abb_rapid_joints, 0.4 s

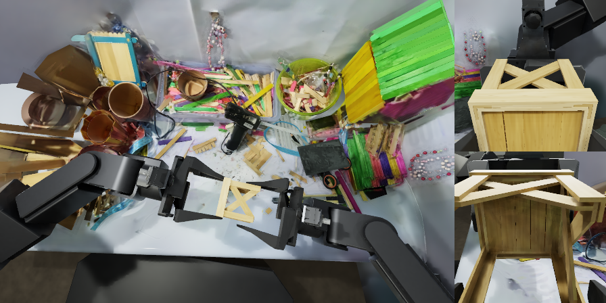R joints -32 53 57 -93 -41 49 -22, 341 -123 159, 8 100 0, 100 -8 -1, 76. L joints 34 -24 -52 92 48 -46 -12, 344 -71 192, -7 -100 -3, -100 7 2, 62. Camera 314 -85 603, 27 3 -96, 15 -99 1
T_ROB_R: MoveAbsJ [-31.8,52.8,57.0,-93.2,-40.5,48.5,-21.5], vmax, fine, tool0;
T_ROB_R: g_MoveTo 76.3;
T_ROB_L: MoveAbsJ [34.2,-23.7,-52.1,92.2,48.5,-45.6,-11.6], vmax, fine, tool0;
T_ROB_L: g_MoveTo 62.3;

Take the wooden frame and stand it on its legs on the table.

T_ROB_R: MoveAbsJ [-31.5,55.9,56.5,-92.3,-38.8,51.3,-25.9], vmax, fine, tool0;
T_ROB_R: g_MoveTo 78.2;
T_ROB_L: MoveAbsJ [34.2,-23.7,-52.1,92.2,48.4,-45.6,-11.6], vmax, fine, tool0;
T_ROB_L: g_MoveTo 56.4;
